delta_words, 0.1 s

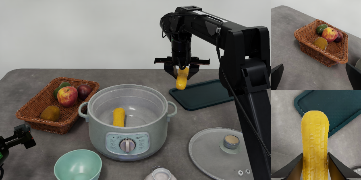R 158 429 823, 15 92 37, 97 -6 -25, 33. L -323 464 564, -1 23 97, 92 -37 10, 88. Camera 581, 0 50 86, 100 0 0

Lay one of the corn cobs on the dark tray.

R right 21 down 15 away 27 tipaway 1 cw 2 tipleft 3 close 33
